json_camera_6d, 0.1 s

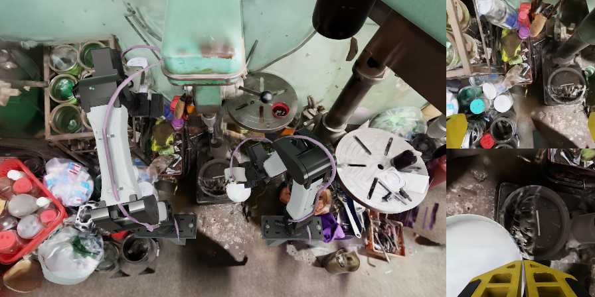R 57 122 1028, -54 26 80, -14 -97 22, 2. L -241 -121 717, -2 -6 100, 100 2 2, 94. Camera 1288, 1 -46 -89
{"right": {"position": [0.057, 0.122, 1.028], "rotation": [-0.829, -0.011, -0.558, -0.136, -0.966, 0.221], "gripper": 0.002}, "left": {"position": [-0.241, -0.121, 0.717], "rotation": [0.023, -0.998, -0.059, 0.999, 0.022, 0.023], "gripper": 0.094}}

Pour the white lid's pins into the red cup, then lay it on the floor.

{"right": {"position": [0.035, 0.146, 1.044], "rotation": [-0.790, -0.077, -0.608, -0.122, -0.952, 0.279], "gripper": 0.000}, "left": {"position": [-0.241, -0.121, 0.717], "rotation": [0.023, -0.998, -0.059, 0.999, 0.022, 0.023], "gripper": 0.094}}
